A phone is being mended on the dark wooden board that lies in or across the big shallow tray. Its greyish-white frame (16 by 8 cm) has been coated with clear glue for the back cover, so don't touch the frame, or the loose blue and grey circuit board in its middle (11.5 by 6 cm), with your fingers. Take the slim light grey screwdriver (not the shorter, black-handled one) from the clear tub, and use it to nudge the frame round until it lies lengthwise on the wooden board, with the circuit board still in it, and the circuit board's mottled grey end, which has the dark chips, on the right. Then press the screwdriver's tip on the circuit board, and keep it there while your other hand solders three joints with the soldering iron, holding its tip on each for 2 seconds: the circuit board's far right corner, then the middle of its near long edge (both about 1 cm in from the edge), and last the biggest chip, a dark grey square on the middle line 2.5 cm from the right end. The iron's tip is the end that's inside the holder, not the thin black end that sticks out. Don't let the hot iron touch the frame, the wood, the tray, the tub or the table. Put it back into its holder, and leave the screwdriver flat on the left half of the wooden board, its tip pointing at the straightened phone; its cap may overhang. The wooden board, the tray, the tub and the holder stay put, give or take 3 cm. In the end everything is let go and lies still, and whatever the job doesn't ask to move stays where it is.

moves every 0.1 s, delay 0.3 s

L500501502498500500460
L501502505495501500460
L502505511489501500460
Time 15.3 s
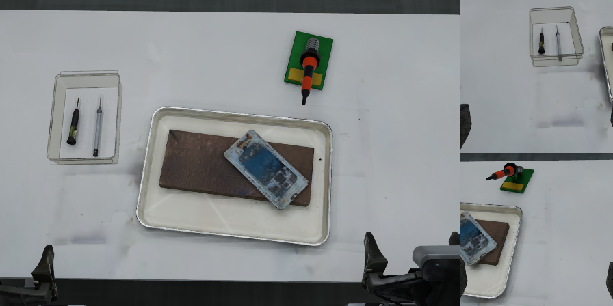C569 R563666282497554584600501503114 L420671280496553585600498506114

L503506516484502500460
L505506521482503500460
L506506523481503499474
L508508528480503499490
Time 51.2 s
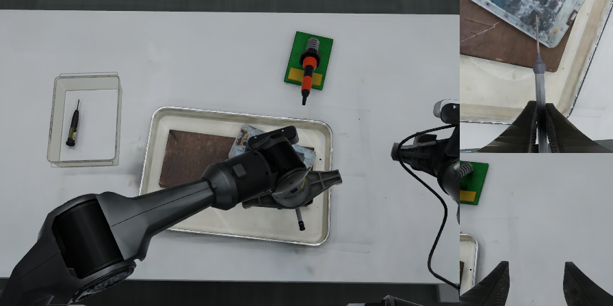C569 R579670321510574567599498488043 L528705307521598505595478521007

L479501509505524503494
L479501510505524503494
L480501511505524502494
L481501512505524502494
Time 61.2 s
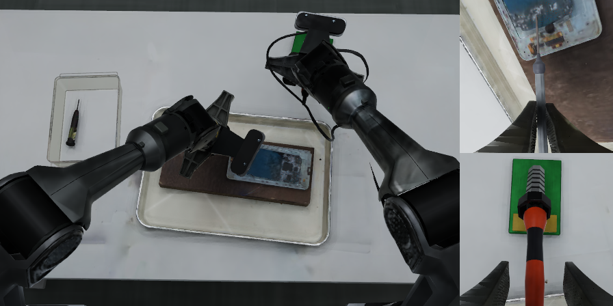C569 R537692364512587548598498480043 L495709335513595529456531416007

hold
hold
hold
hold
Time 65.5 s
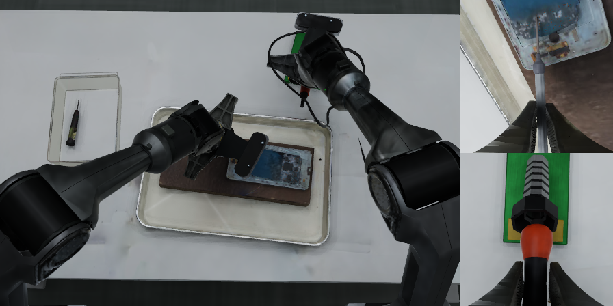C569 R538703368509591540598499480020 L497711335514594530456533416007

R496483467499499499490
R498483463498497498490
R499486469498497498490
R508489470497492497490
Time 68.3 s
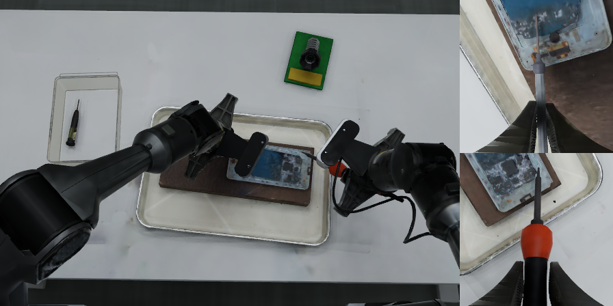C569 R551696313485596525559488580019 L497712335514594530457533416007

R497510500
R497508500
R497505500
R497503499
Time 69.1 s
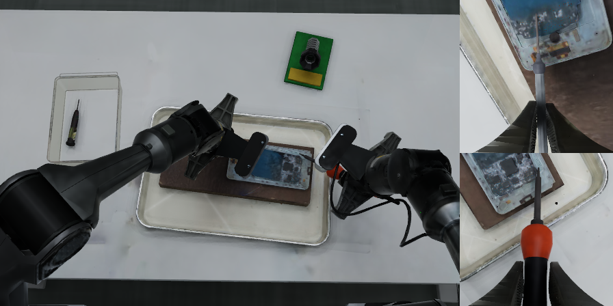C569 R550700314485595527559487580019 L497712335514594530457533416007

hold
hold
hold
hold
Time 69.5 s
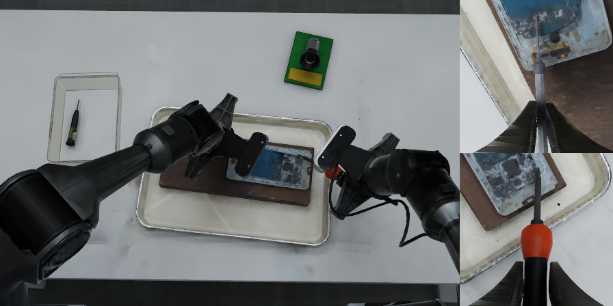C569 R550700313484595526559488580019 L497712335514594530457533416007

R499501498499499500490 L500500500499500500494
R499503496
R499504494498499499490
R500505493
R500505494498500499490
R502504494
R502503496 L501500499
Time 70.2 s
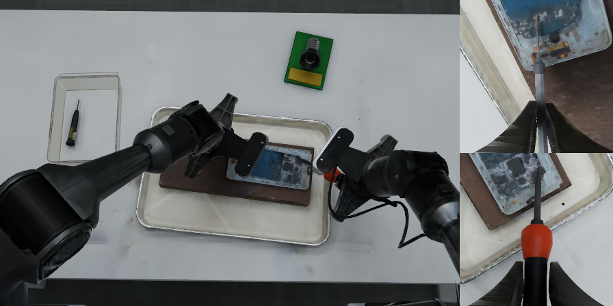C569 R549701312484595525558489581019 L497712335514594530457533416007

R502503496
R502502496
R502502496
R502502496
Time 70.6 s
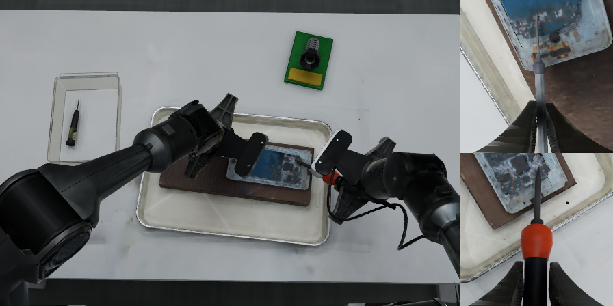C569 R549702312484596524558489581019 L497712335514594530456533416007

R502502497
R502501497
R501501498
R501500498
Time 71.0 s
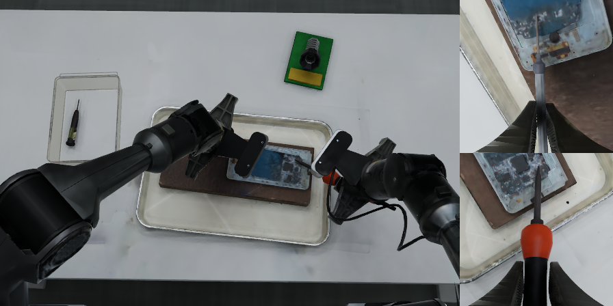C569 R549702312484596524558490580019 L497712335514594530456533416007

hold
hold
hold
hold
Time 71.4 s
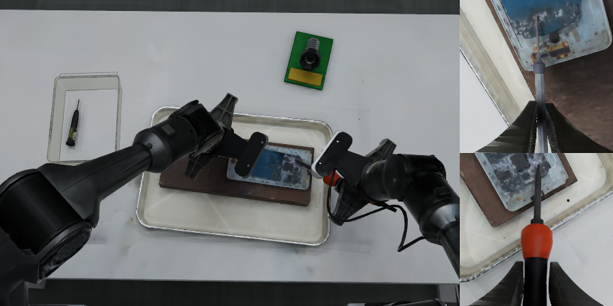C569 R549702311484596524558489581019 L497712335514594530456533416007

hold
R500500500
hold
R500500500499500501490
hold
hold
R499500499
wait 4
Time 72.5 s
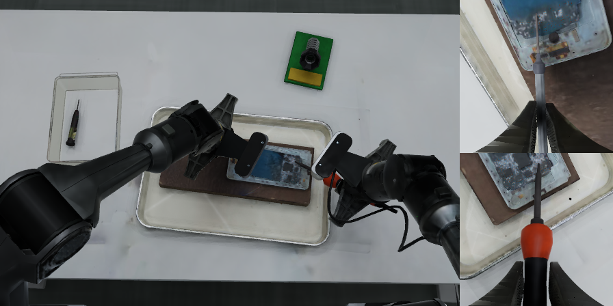C569 R549702311484596523558490581019 L497712335514595530457533416007

R500500502
hold
R500500501
hold
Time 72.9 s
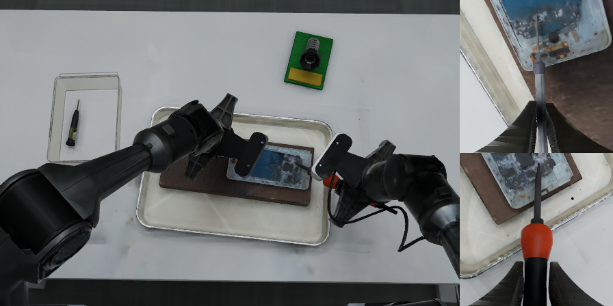C569 R549702310484596522557491581019 L497712335514595530457533416007

L500500500
R500500500
hold
R500498502
R500496503502500500490
R495493504503498500490 L500500500
R491491506504496500490
R484491504504493500490 L500501500
R481492502503491500490
R481494500503491500490
R485495501502493500490
R488496500502494500490
R489497501501495500490
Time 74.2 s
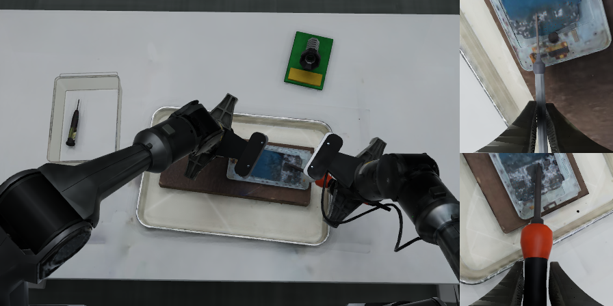C569 R545701310482596523552490585019 L497712335513595530457533416007

R489498500501495500490
R489498500501495500490
R491498500501496500490
R494499500
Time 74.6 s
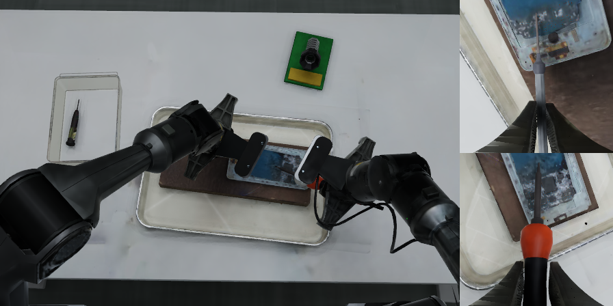C569 R541701310480596522547490588019 L497712335513595530457533416007

R497500500500498500490
R498500501
R498500501
R498499501
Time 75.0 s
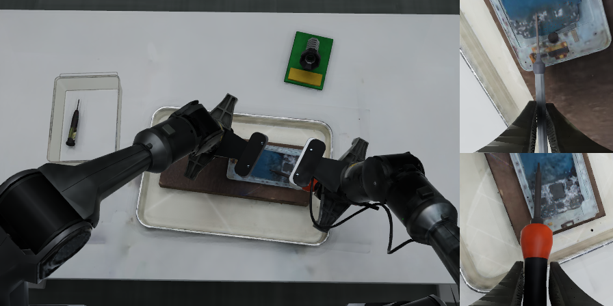C569 R539701309480596521544490589019 L497712335513595530457533416007

R497498501
R498498501
R498498501
R498498501
R498498501
R498499501
R499499501
hold
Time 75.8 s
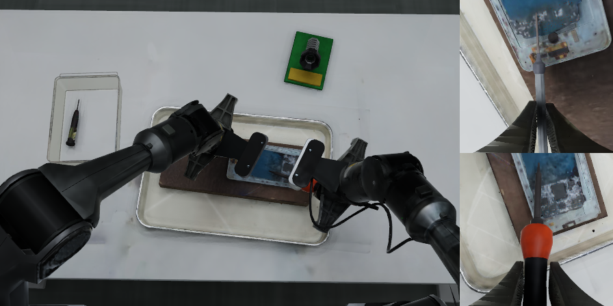C569 R539701309480596520543490590019 L497712335513595530457532416007

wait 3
R501501499
R502503497499501499490
R503505495
R503506494498501499490 L499500500
R504507493
R504506493498501499490
R504506494
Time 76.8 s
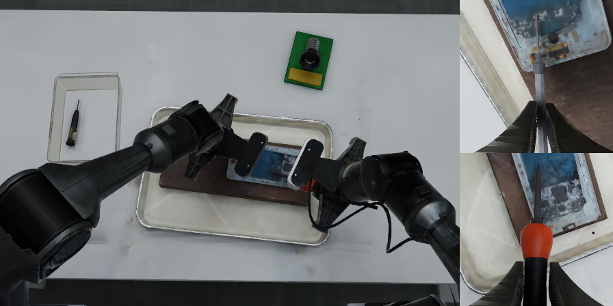C569 R539701309479596520543490590019 L497712335513595530457532416007

R503504495 L499501500
R503503496
R503503497
R503503497
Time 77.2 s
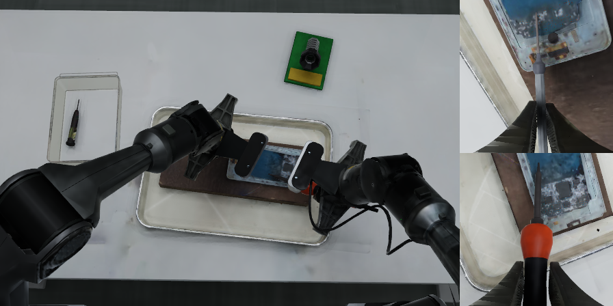C569 R539702308480596519543491590019 L497712335513595530457532416007

R503503497
R502502497
R502502498
R502502498
R501502499
R501502498
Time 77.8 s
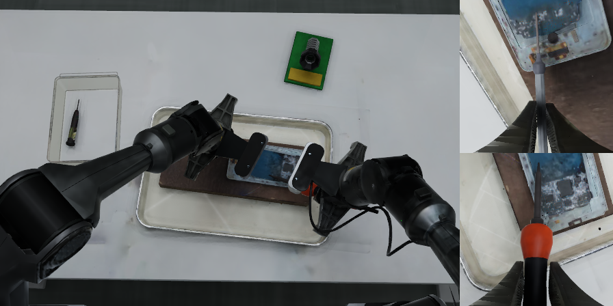C569 R539702307480596519543491590019 L497712335513595530457532416007

R500501499
hold
hold
hold
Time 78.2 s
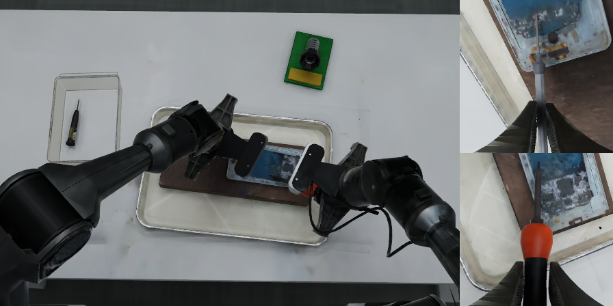C569 R540703307480596519544491590019 L497713335514595530457533416007

R501501499
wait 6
R500501499
R500500499
R500500499499500500490
hold
L500500500500500501494
hold
hold
R500500500
hold
hold
R499498501
R499496503501499500490
R501494505502501500490
R502491509504502501490
R508491511504504501490
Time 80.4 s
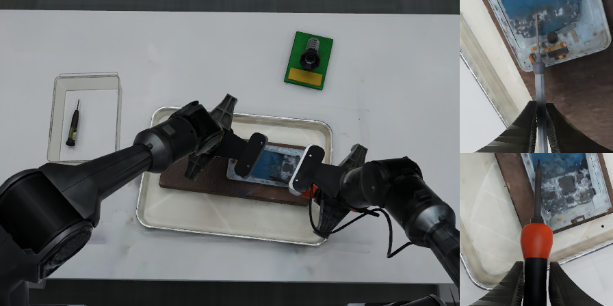C569 R540703306480596518544492590019 L497713335513595530457532416007

R511491512504506501490
R512492511504507501490
R510492510505506501490
R506493509504504501490
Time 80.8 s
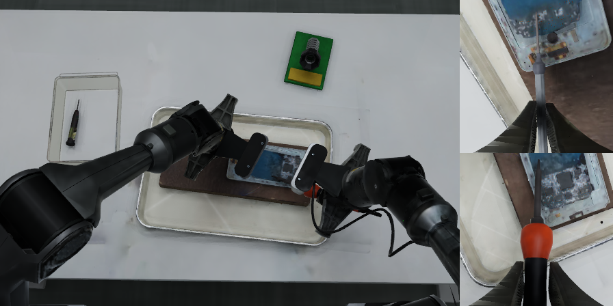C569 R541703307481596518546492589019 L497713335513595530456532416007

R506495507503504500490
R507496507503504500490
R509497507502505500490
R507497506502504500490
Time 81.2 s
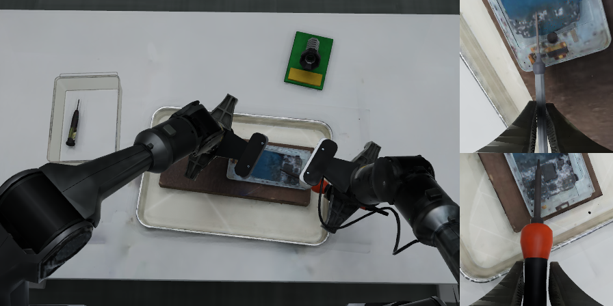C569 R544702308482596520550492586019 L497713335513595530456532416007

R504498504502503500490
R503499503 L501501500
R502499503
R502499503
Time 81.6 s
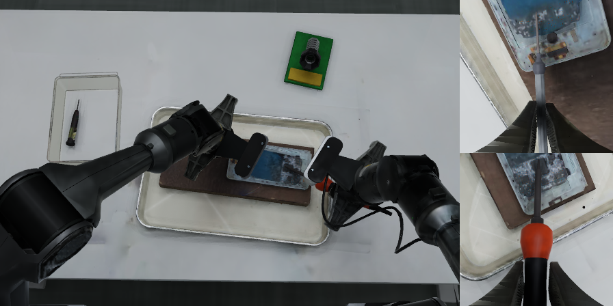C569 R546702309482596521553491585019 L497713335513595530456532416007

R502498503
R502498503
R501498504
R501498504
R501497504
R500498503
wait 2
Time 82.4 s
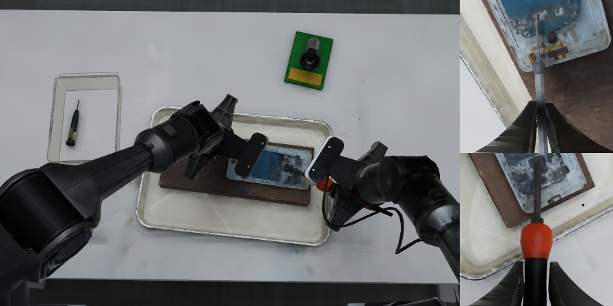C569 R546702309483596521554491584019 L497713335513595530456532416007

hold
hold
hold
R500501498499499500490
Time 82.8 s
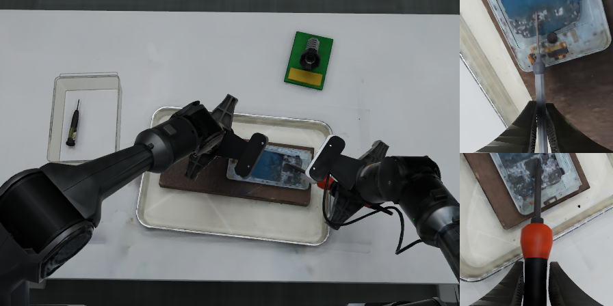C569 R547702309483596522554490583019 L497713335513595530456532416007

R501503496
R501504494498500500490
R502505493497500500490
R502505494
R502504494
R501503495
R500503496
R500503497
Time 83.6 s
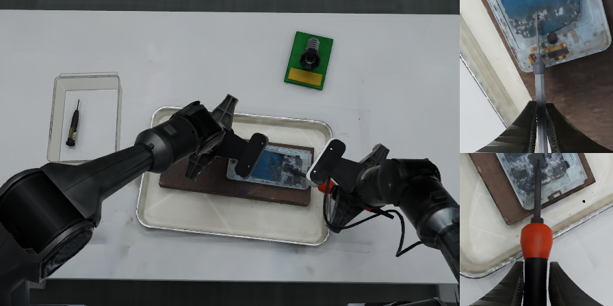C569 R547703308483596521555491583019 L497713335513595530456532416007

R500503497
R500503497
R500503497
R500502497
R500502497
